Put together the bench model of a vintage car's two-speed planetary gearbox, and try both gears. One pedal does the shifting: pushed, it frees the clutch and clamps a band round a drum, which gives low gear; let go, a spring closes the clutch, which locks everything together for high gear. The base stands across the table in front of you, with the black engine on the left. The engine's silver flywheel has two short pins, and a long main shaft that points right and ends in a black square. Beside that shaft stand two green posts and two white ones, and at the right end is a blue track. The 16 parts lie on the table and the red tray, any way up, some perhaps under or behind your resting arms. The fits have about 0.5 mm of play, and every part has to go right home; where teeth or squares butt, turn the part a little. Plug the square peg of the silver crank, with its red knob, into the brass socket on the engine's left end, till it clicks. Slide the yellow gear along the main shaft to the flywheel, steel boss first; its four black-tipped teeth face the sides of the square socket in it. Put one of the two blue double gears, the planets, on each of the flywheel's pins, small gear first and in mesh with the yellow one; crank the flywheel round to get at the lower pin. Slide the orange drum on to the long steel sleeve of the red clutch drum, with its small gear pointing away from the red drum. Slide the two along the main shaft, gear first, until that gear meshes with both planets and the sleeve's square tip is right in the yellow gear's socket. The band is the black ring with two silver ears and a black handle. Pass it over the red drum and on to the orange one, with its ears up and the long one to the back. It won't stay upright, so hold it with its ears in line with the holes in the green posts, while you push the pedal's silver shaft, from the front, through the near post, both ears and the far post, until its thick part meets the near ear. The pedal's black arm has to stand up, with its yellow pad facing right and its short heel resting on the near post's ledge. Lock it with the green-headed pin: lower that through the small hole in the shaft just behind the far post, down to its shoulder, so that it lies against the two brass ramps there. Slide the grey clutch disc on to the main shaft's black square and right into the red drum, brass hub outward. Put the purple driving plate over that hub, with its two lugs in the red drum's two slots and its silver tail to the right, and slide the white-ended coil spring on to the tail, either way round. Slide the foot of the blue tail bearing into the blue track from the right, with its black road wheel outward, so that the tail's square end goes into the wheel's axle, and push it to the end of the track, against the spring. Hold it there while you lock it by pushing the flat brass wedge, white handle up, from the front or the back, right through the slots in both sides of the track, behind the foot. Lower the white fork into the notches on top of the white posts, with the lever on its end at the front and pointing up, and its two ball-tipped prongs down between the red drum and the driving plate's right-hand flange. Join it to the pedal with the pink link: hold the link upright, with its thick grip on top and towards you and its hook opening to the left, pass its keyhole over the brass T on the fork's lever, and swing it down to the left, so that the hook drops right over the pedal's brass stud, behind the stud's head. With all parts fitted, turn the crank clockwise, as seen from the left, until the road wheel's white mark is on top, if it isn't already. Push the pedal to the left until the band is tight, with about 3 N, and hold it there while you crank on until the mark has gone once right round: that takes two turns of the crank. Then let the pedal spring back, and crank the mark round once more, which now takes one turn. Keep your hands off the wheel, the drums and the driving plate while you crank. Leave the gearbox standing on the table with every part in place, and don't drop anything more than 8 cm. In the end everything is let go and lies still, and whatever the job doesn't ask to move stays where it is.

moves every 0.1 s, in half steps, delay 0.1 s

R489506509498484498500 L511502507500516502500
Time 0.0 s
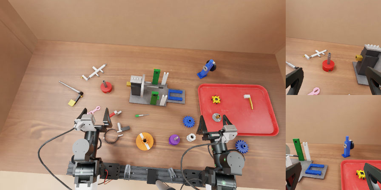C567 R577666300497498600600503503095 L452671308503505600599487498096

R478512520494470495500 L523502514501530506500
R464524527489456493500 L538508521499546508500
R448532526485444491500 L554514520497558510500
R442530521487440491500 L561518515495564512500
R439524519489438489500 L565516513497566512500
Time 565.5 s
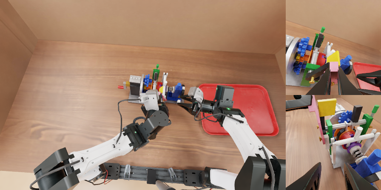C567 R544678321417541538542499591035 L522663321528528592589456486011

L472520496492494471490
L472520496492494471490
L472522496492494471490
L472522496492494473490
L472524496492496473490
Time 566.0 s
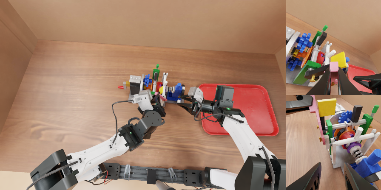C567 R544678321417541538542499591035 L519664321532526591579440489011

L472524496492496473490
L470524497490494473490
L470524497490494473490
L470526497490494471490
L470528497490496471490
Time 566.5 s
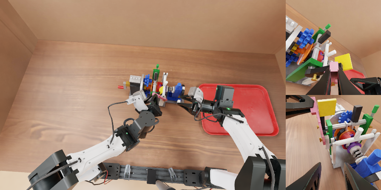C567 R544678321417541538542499591035 L517666322536523590567427492011

L472526496488496473490
L474526496488496475490
L476524496490496475490
L478524496490496477490
L482522496490498479490
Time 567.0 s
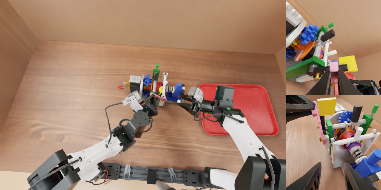C567 R544678321417541538542499591035 L515668322540521589554416495011

L483520493490498481490
L487518493493498485490
L491514493495498486490
L493514493495500492490
L491514493496500494490
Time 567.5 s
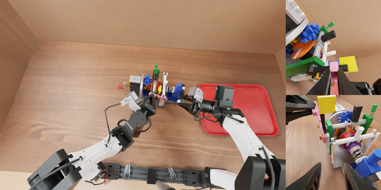C567 R544678321417541538542499591035 L514668323542518589545411497011

L491514493496500496490
L489516491
L489514491
L489514493
L493508493
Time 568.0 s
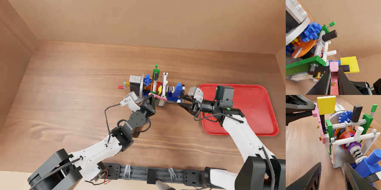C567 R544678321417541538542499591035 L514669323542519589545411498011

L496502494
L498500494
L498500496
hold
hold
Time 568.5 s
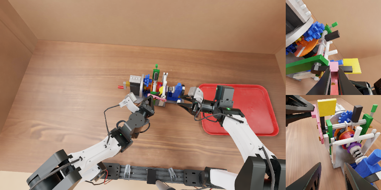C567 R544678321417541538542499591035 L513670322542519589544410499011

hold
L498502502
L495504506
L496506504498502500490
L500508502498504500490
L500512500498502496490
L498516500498502494490
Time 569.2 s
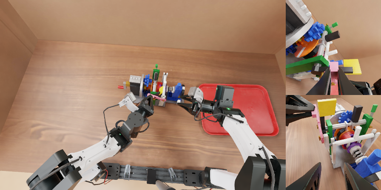C567 R544678321417541538542499591035 L512670322543519588543410499011

L496520502495500492490
L496522502493502491490
L496522502493500489490
L498524502493500489490
L498524502493500489490
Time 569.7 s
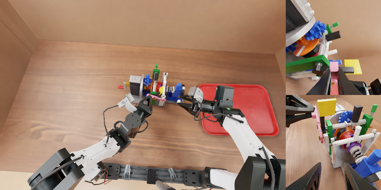C567 R544678321417541538542499591035 L512671322545516588536407499011

L498526502493500489490
L498526502493500487490
L498526502493500487490
L498526502493500489490
L500526502493500489490
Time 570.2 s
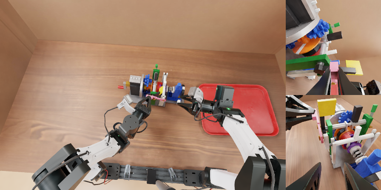C567 R544678321417541538542499591035 L511673322546512588526404500011

L500526502491500489490
L500528502491500489490
L500526502493500489490
L500526502493500489490
L500526500493500489490
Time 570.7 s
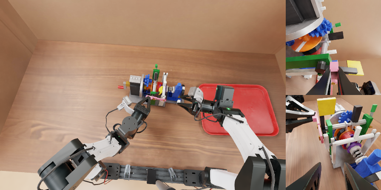C567 R544678321417541538542499591035 L511674322547509588517401501011

L500526502493500489490
L502526502491500491490
L502524502491500491490
L502522502493500491490
L502522502493498491490
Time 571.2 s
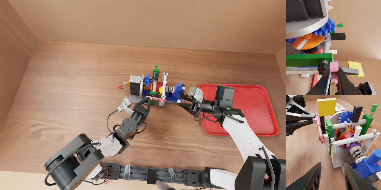C567 R544678321417541538542499591035 L510676322547506588508400502011

L502520502495498490490
L500516502495498492490
L500514500496500494490
L502506502498500494490
L502506502
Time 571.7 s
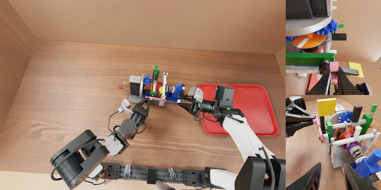C567 R544678321417541538542499591035 L510677322547504588502400503011

L502506502
L502508502
L504508502
L504508502
L504508502
L502508502
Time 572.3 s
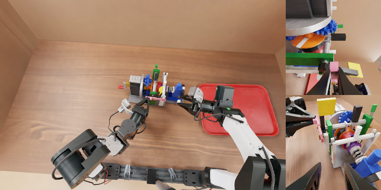C567 R544678321417541538542499591035 L510677322547503588501400503011

L502504502
hold
hold
L502502502500500500518
L502500502500500500518
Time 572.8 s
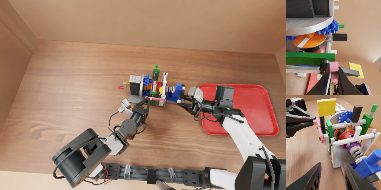C567 R544678321417541538542499591035 L510677322547504588500400504012

L502500502500500500514
L502496500
L502496500
L502496500
L502496500
L500496502
L493496491
L488494479
L465488465498500500500
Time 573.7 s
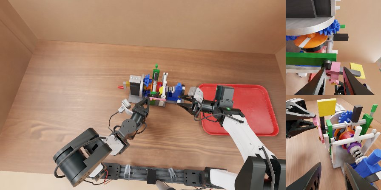C567 R544678321417541538542499591036 L510678322547504588501400504027

L446484456
L436492479484506497500
L432508508469510495500
L444516523463516491500
L464510527463524485500
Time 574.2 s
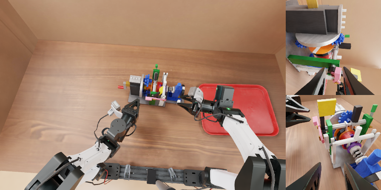C567 R544678321417541538542499591036 L496680320544518588504402519027

L479502534464528483500
L483494536464528481500
R486488505504516506464 L483498536464530483512
R471478510507532509464 L481506536463530485512
R460474503497544514487 L479506536463530487506
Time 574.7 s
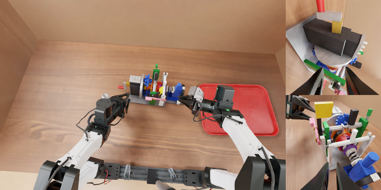C567 R544677323418539542543494590012 L486685328551539577500411546034

R460472505488552519500 L477504538467530489500
R467478515486558521500 L473500542471528490500
R472480520488562521500 L469502543471526490500
R476482522489556517500 L468504545473526490500
R480482522491548513500 L464504547473526492500
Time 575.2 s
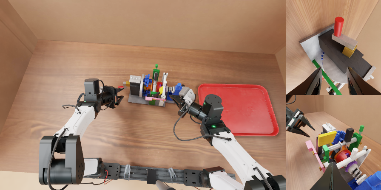C567 R532670323428528563565494576000 L477692337562560550500436577039

R486484521495536508500 L466504547477524492500
R490482519499526506500 L470500545485522493500
R493478517500518504500 L473500538492520495500
R495476514502514504500 L484498525500514496500
R499476514504510504500 L486498523500512496500
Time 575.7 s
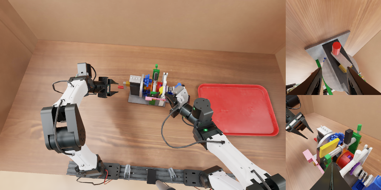C567 R527670325437529572575500566000 L470695345569567529506455589039

R499474514504508504500 L487500515494510497500
R499474512504506504500 L484502519494508497500
R499474512506506501500 L483504517496508496500
R497474510506504501500 L485504515496506496500
R499480508 L485504515496506496500
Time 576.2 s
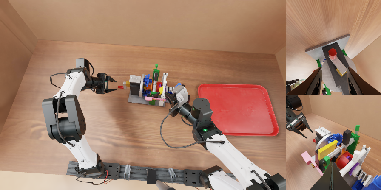C567 R527668326438529573577500564000 L468696348570568521510461592039

R500488504 L487504515494506497500
R500494502 L489504513496506496500
R500496500 L493502509
R498496500 L494500504
L496498502
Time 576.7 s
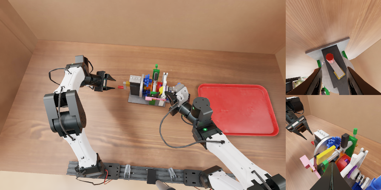C567 R527667326439528575577499563000 L466697350571568516512465593039

hold
hold
hold
hold
hold
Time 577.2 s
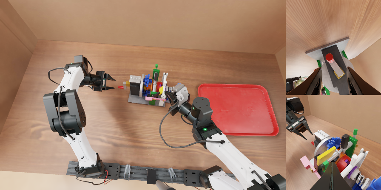C567 R527667327439527575577499563000 L465696350572568516512465593039

hold
hold
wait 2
L514514497500500500495
L526524494500500500495
L531530489
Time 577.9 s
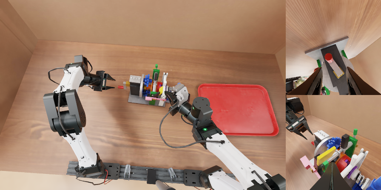C567 R527667327439527575577499563000 L465697351572567517513463592036

L536532479492498499500
L537528483492498499500
L535522481492498499500
L531518483492498499500
L525514484494500499500
